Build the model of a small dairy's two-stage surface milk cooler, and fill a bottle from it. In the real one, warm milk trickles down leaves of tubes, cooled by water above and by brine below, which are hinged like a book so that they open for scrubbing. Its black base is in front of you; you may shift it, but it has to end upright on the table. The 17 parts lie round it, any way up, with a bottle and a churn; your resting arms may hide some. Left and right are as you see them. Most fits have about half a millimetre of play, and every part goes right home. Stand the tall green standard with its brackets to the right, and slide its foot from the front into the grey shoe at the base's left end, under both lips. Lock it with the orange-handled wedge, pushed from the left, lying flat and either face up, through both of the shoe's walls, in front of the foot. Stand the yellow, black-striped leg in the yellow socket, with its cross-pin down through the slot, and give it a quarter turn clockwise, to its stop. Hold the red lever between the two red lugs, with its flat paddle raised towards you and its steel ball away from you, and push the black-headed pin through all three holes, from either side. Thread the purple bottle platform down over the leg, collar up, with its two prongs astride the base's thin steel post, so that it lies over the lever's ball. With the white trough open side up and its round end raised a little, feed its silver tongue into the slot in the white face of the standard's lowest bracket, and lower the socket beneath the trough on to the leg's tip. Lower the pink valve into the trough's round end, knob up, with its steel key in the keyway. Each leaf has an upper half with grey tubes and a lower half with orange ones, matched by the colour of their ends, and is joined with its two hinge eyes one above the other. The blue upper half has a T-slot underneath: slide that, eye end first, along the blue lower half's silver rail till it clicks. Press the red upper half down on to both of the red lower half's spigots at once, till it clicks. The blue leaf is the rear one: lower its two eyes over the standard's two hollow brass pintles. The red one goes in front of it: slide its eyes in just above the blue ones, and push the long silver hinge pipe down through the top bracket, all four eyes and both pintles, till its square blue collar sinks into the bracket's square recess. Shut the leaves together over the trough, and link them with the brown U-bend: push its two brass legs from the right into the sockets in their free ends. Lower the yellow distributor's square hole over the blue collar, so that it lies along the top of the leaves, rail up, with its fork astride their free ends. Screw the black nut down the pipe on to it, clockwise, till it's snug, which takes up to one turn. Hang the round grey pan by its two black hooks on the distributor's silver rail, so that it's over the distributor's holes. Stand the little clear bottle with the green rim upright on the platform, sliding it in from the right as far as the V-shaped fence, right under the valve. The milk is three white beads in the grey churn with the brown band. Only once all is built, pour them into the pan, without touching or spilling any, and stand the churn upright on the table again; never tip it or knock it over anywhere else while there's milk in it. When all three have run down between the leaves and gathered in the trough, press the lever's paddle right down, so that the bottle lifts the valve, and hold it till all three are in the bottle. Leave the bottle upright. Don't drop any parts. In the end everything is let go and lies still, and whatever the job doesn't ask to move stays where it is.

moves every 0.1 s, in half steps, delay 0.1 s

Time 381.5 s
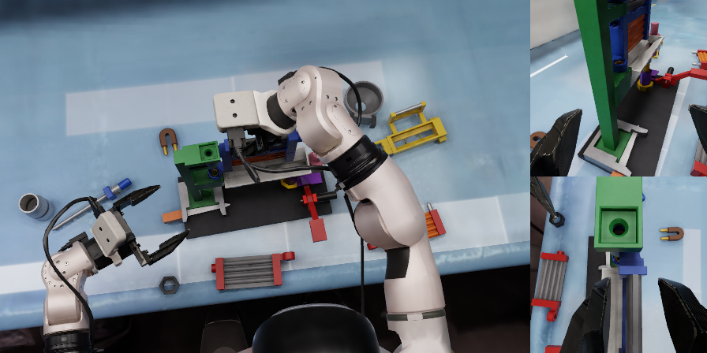C574 R488678313439578491483499599034e538650280 L464699292578524558560497420082e437685220

L462534520487462511500
L460534520489460511496
L460536520487460511500
L460534518487460511494
L460536518487460511495
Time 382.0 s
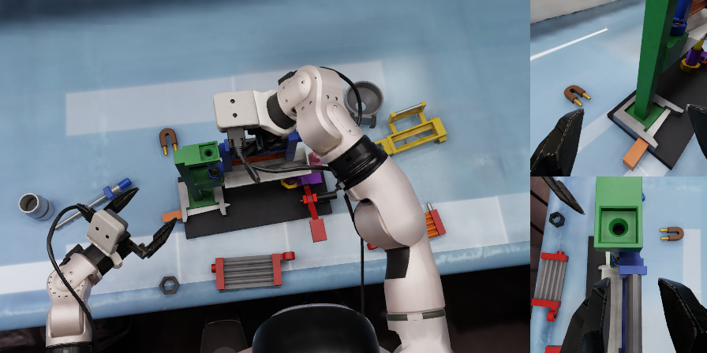C574 R489678313439578491483499599034e538650280 L455707296556536575582494442078e438685216

L460538518487460511494
L458538518487460511500
L460540516485460510495
L462538516485460510500
L462538516485460510494
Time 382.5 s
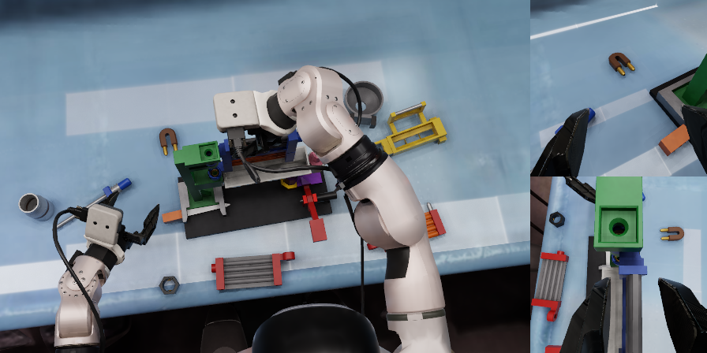C574 R489678313439578491483499599034e538651280 L445716300527548584596496472069e439687216

L462538514487462511500
L477528510491476507500e515522514
L479524508491478507500e514520516
L473524507491478509500
L471520509491476509500
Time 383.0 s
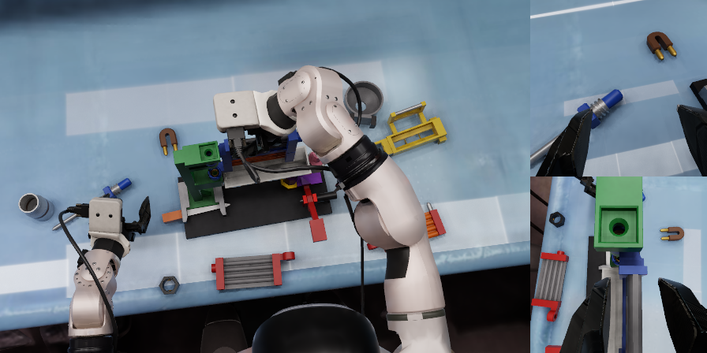C574 R489678313439578490483499599034e538651280 L439722303505556583600499495064e442691219

L479518506493482507500
L488518503493486505500
L488516503493488505500
L487514505493490505500
L489512505495490506500
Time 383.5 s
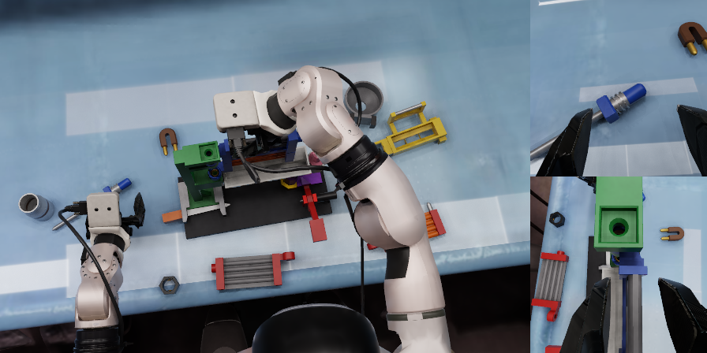C574 R489678313439578490483499599034e538651280 L435725304492560580600502508064e444693222

L489514505495488506500
L493510505496492504500
L496506504498496504500
hold
hold
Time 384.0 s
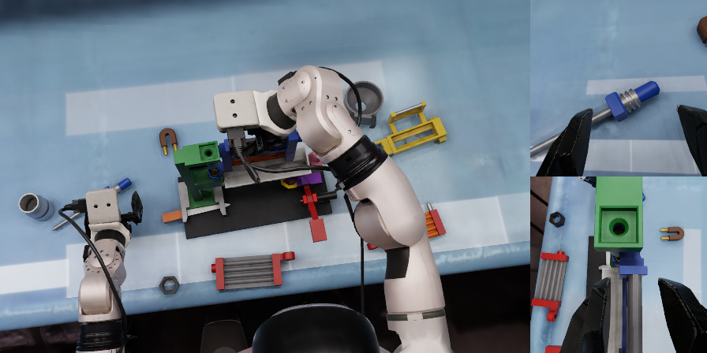C574 R489678313439578490483499599034e538651280 L433727305486562577599504515064e444694224

L504500502
L504500502
L502500502
L502498504
L502498504
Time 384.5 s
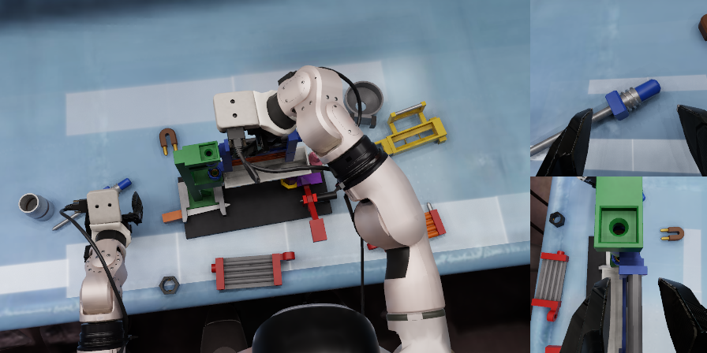C574 R489678313439578490483499599034e538651280 L433728305485562577599505515064e445694224

hold
hold
hold
L499508510
L496516520
L494518521
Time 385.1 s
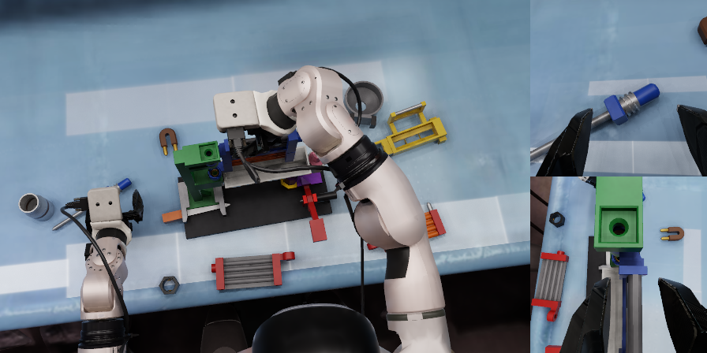C574 R489678313439578490483499599034e538651280 L433728306485561578599505515064e445694226

L494520515
L495516513
L497514512
L497512512
L497512512
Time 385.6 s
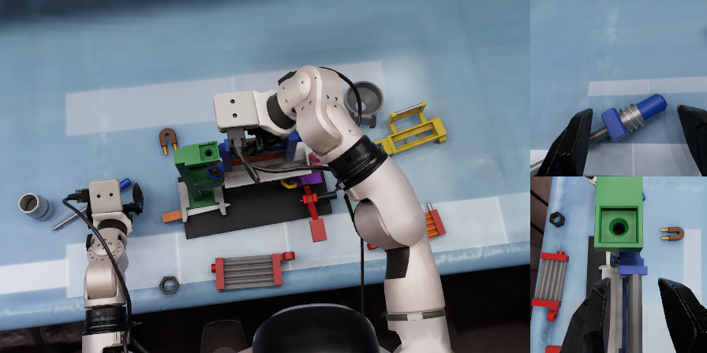C574 R489678313439578490483499599034e538651280 L432731310485561577599505515064e446695230

L497510512
L497508508
L500504504
hold
hold
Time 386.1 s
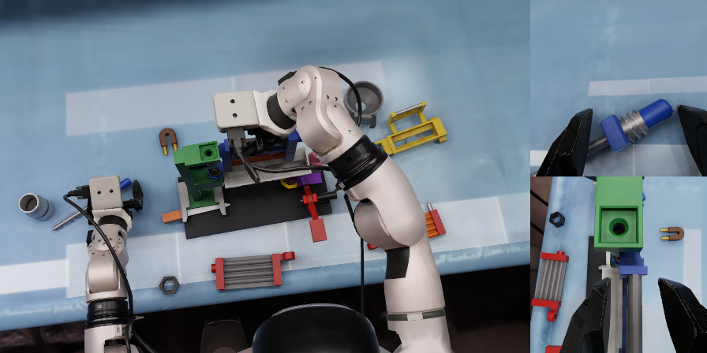C574 R489678313439578490483499599034e538651280 L431733312485561577599506515064e446695232

hold
L502500500500500500460
L502500500500500500460
L502502498498500500460
L502502498498500498460
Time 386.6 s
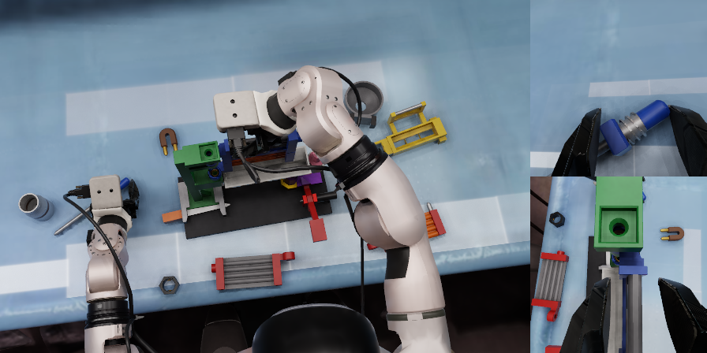C574 R489678313439578490483499599034e538651280 L431733312485561578599506515051e446695232

L502502498498500498460
hold
hold
hold
hold
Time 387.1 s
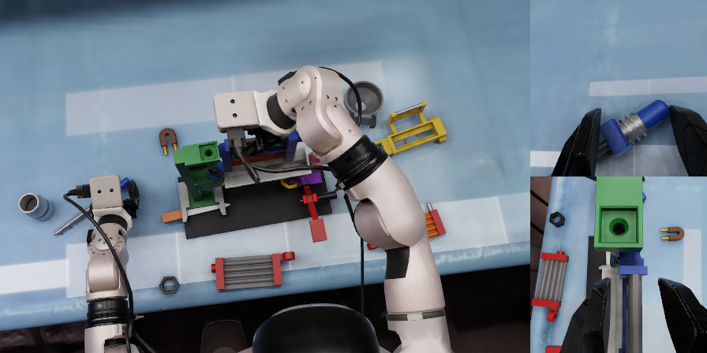C574 R488678313439578490483499599034e538651280 L431733312485561577599506515050e446695232

L506500479
L511500459
L508498465
L505498468500502502490
L504500466
L504500464
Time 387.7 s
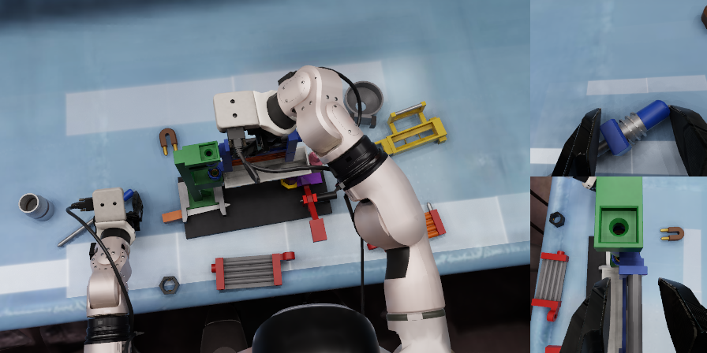C574 R488678313439578490483499599034e538651280 L434733306486561578599505514050e446695226

L501500474
L500500478
L498500480
L498500480
L498500480
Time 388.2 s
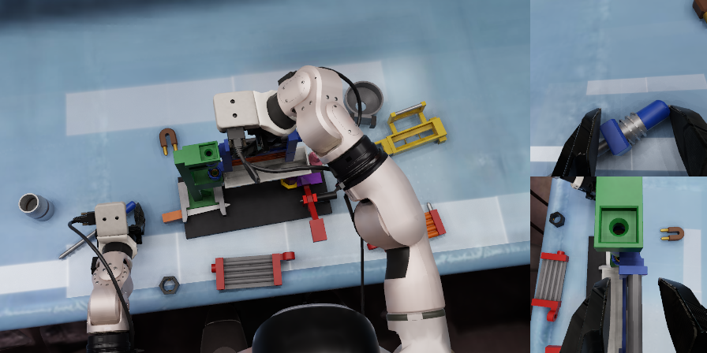C574 R488678313439578490483499599034e538651280 L435733300487561578599505513050e446695220

L498500480
L498500480
L498500486
L495500491
L494500495
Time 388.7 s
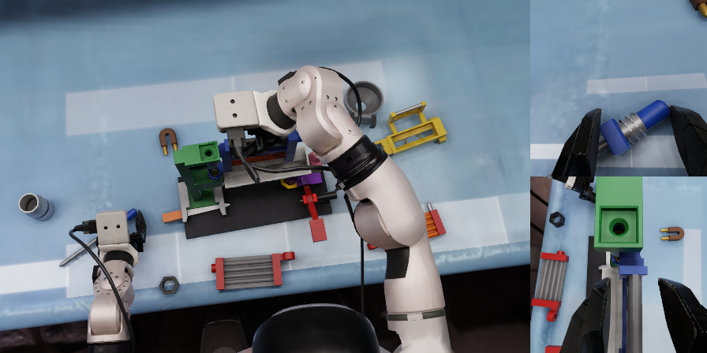C574 R488678313439578490483499599034e538651280 L436733297486561578599505513050e446695217

L494500497
L494500497
L494500497
L494500497
L494500497
L496500498
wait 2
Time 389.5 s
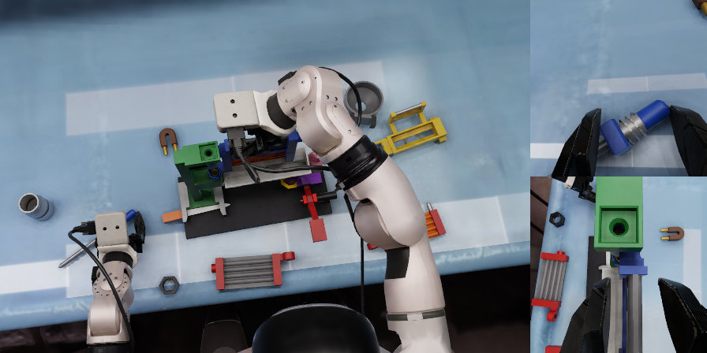C574 R488678313439578490483499599034e538651280 L435733297486561578599505514050e446695216

L500500500500500500514
L500500500500500500514
L500500500500502500511
L500496504
L500496504
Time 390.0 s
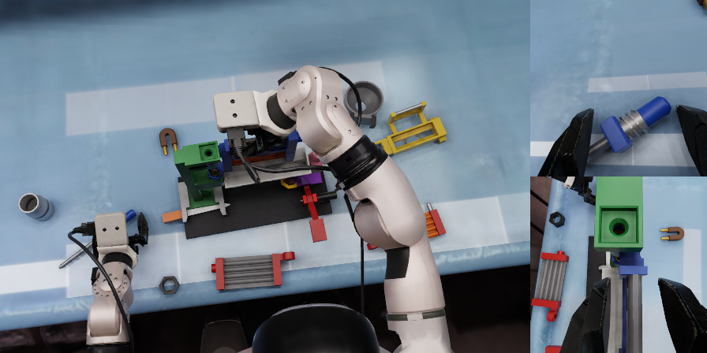C574 R488678313439578490483499599034e538651280 L435733296486562577599506514063e446695216

hold
L500498502
L500498502
hold
hold
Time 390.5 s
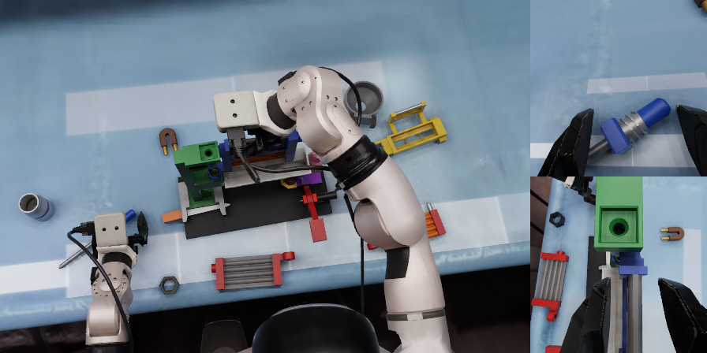C574 R488678313439578490483499599034e538651280 L435733297486562578599505513063e446695216

hold
L503490490
L504482478
L507472473
L509466475
L508464479
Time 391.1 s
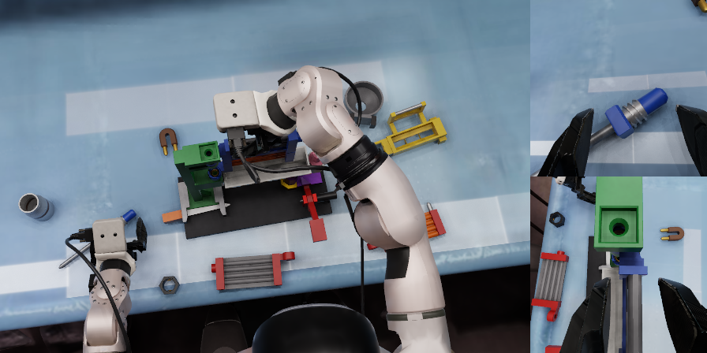C574 R488678313439578490483499599034e538651280 L435730293486562577599506513063e446693213

L508468479
L505480487
L505490494
L502496498
hold
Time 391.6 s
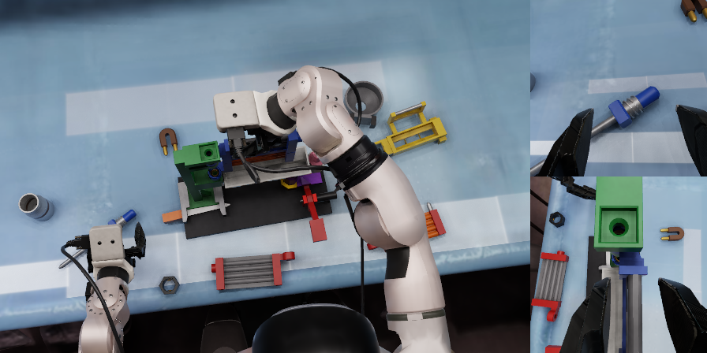C574 R488678313439578490483499599034e538651280 L436725290486561578599506513063e445691209

hold
hold
hold
hold
hold
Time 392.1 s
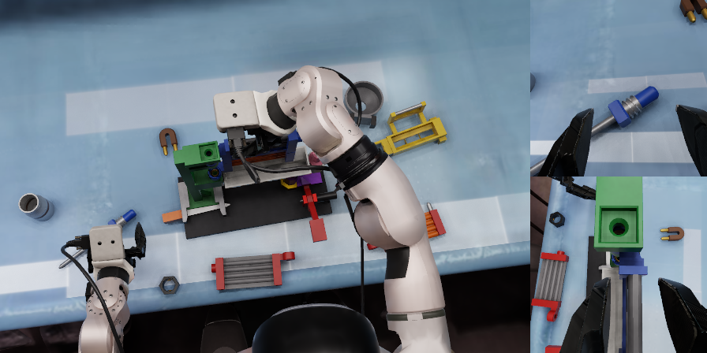C574 R488678313439578490483499599034e538651280 L436725290486561578599505513063e445691209

hold
L525492497498508504500
L549484495495516508500
L571478492493524511500
L582480489491526513500
L578482488491524513500
L580482489491526511500
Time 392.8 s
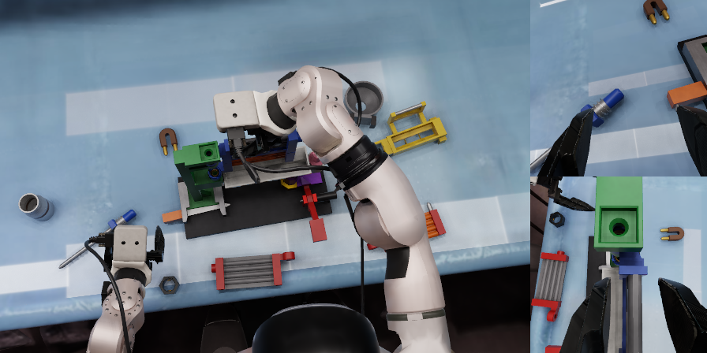C574 R488678313439578490483499599034e538651280 L447721288491563577599514500063e444690210

L582480489491528511500
L584482487491528511500
L586486487491528509500
L586488485491530507500
L586490483489530505500
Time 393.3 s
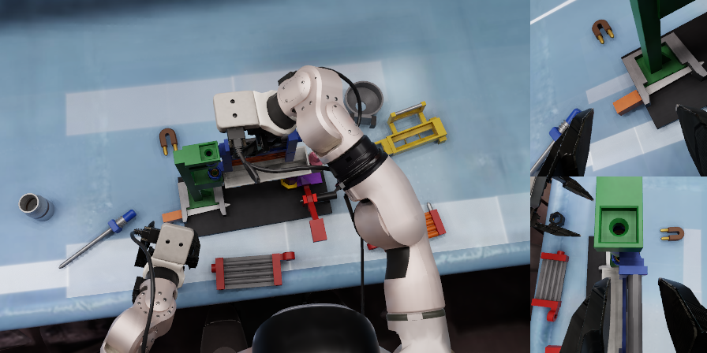C574 R488678313439578490483499599034e538651280 L464714287500566575595522480063e443691217

L586492483490532503507
L590494484490536501507e495494562
L582498483490534501500e486480557
L586500485489534495500
L592500486489534489500
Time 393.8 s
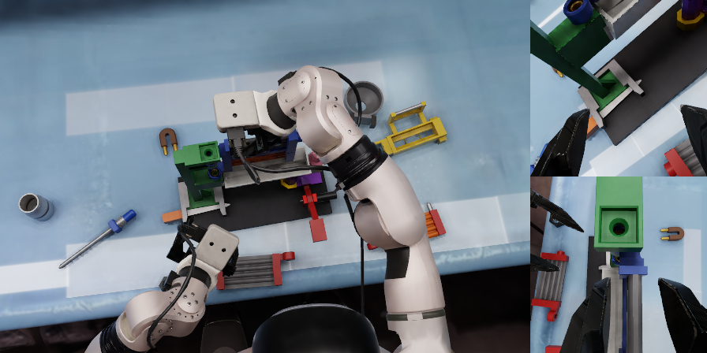C574 R488678313439578490483499599034e538651280 L481710286516568572587525457069e443692231

L576500490491530491500
L576500490491530493506e509490547
L579498493493534491506e512488552
L569500491493528491500
L569506493493528493500
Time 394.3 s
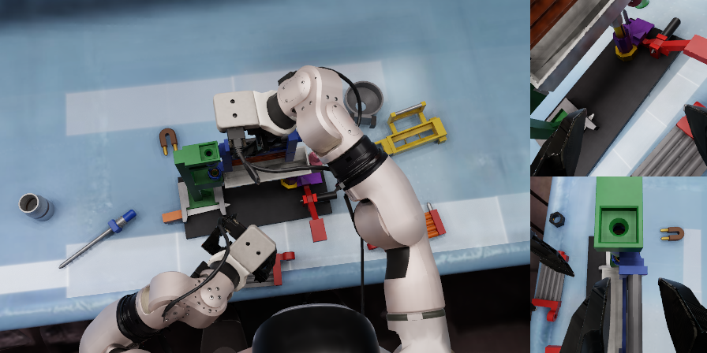C574 R488678313439578490483499599034e538651280 L498708284537568563575518436075e446690243

L575504498492530495500
L569504497492528497500
L569512497490526501505e533486552
L575516496487528505505e540482557
L577516496487526505500
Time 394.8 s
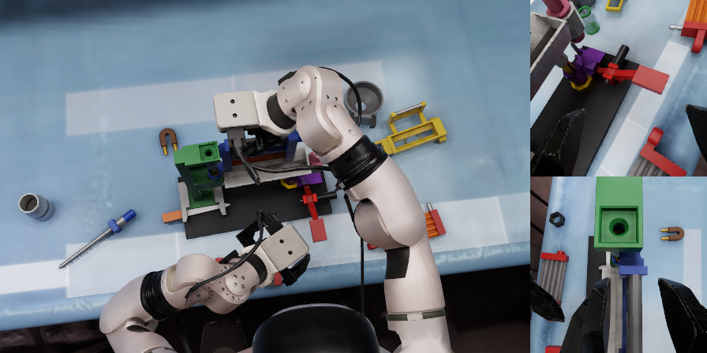C574 R488678313439578490483499599034e538651280 L513708283552570550560512421078e453690252

L575524494483524508500
L573532496482522514500
L563532499484520516500
L559538498483518522500e562466543
L561542499481518526500e570458542
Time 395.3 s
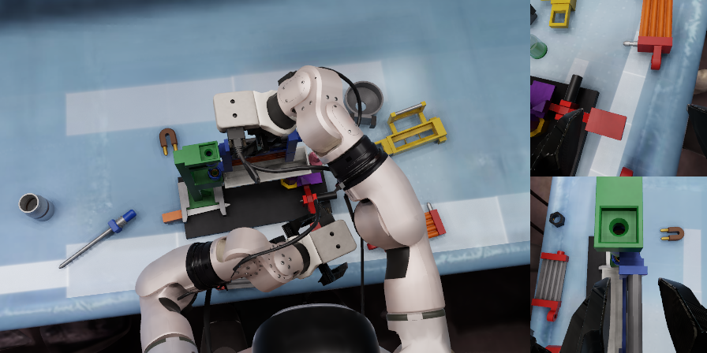C574 R488678313439578490483499599034e538651280 L530712282554578531543506410079e466687263

L555538498484514520500
L542540501486508519500
L536534506490508515500
L538526506493508513500
L529522509495506511500
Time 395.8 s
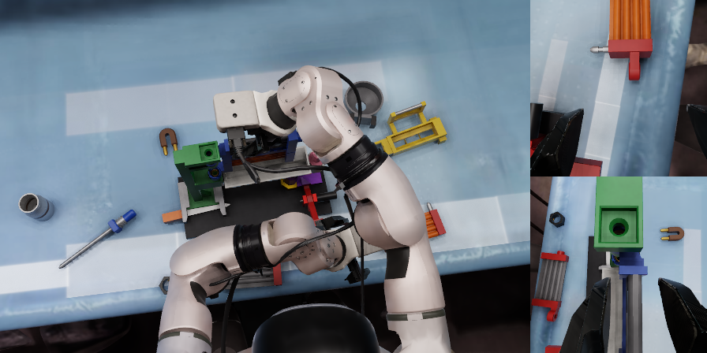C574 R488678313439578490483499599034e538651280 L540720280546588515533499406079e479681268

L523516507497504510500
L517514508499502506500
L513514507
L513512507
L515510508504502502500
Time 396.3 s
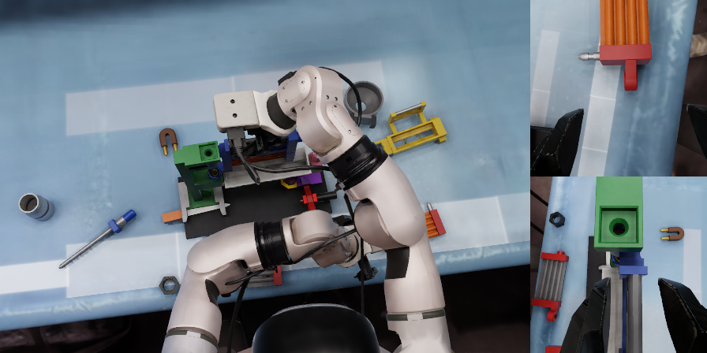C574 R488678313439578490483499599034e538651280 L544724281542590511531497405079e484678269

L515510506
L513510507
L509504507
L507500507
L506496505
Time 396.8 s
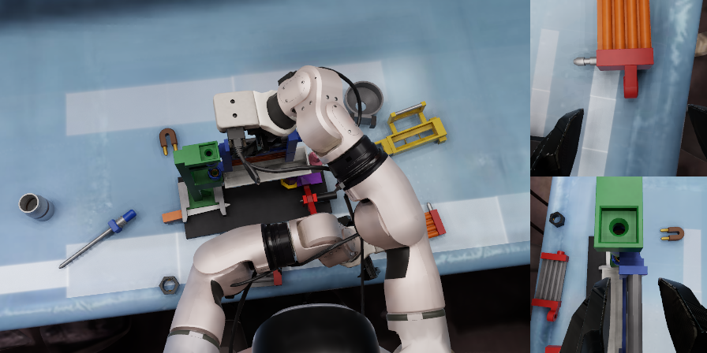C574 R488678313439578490483499599034e538651280 L545726281541591510531497405079e486679269

L506496505
L508496505
L508496505
L504496504
L502498502
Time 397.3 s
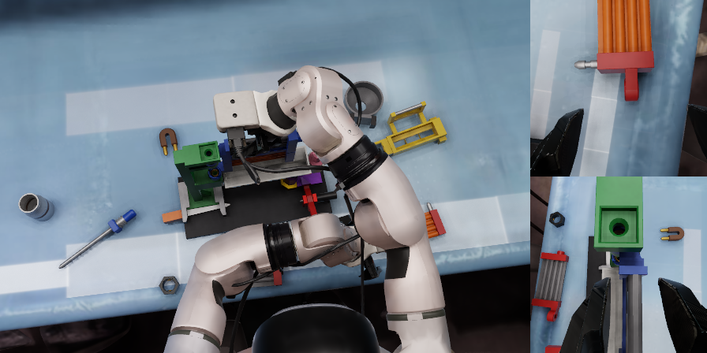C574 R488678313439578490483499599034e538651280 L546726281541591511531498405079e487678269

hold
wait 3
L508512503500502500460
L514522504500502500460
L513526507500500500462
L509522509500498502482
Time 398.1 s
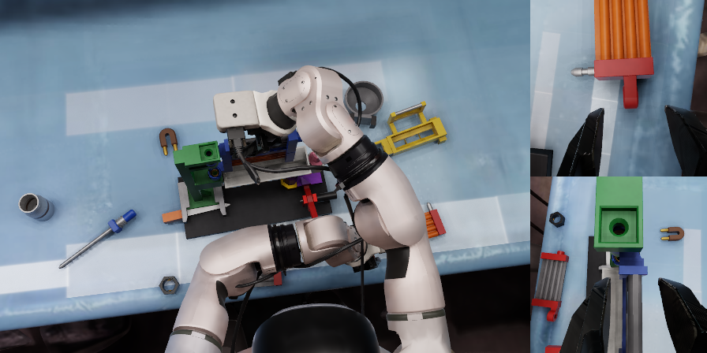C574 R488678313439578490483499599034e538651280 L548728282541590511529498404040e488678268

L507520507500498502493
L506518505
L504516504
L504518502
L506518503
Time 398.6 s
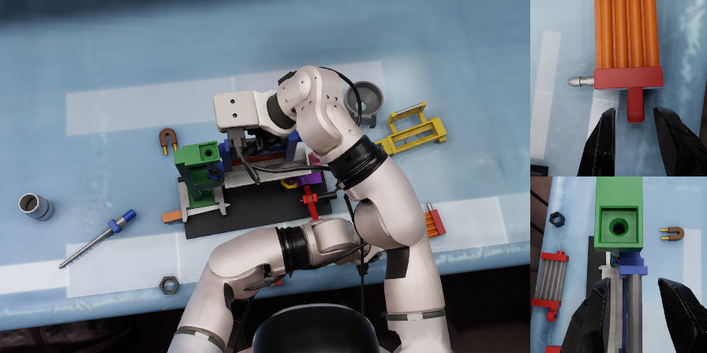C574 R488678313439578490483499599034e538651280 L550732283541591512530499405027e491678267

L502514500
L498508500
L498506498
L498504498
L498504500
L498504498
L498504498
hold
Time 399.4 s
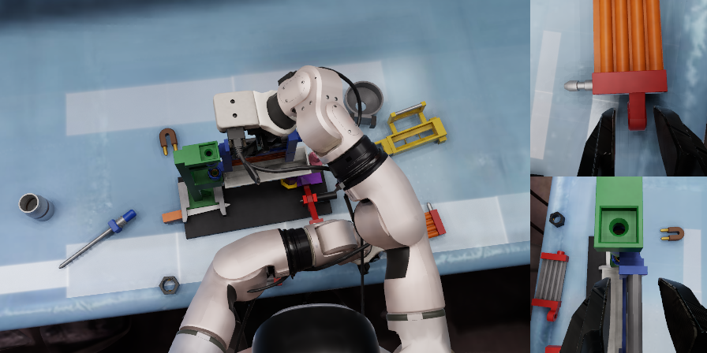C574 R488678313439578490483499599034e538651280 L550733283540591512530499405027e492679267

hold
hold
L500500500500500500472
L500500500500500500472
L500500500500500500487
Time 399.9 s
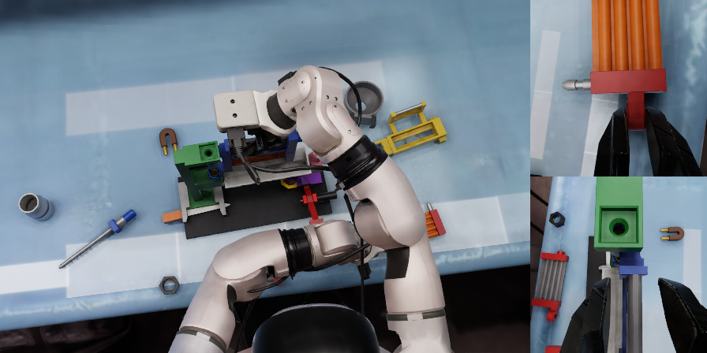C574 R488678313439578490483499599034e538651280 L550734283540591511530499405013e492679267

L500500500500500500488
L500500500500500500488
L500500500500500500488
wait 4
L498474500
R500502500 L496448500502500498490
L480430500507504495490
L466426500513506489490
L460432500517506488490
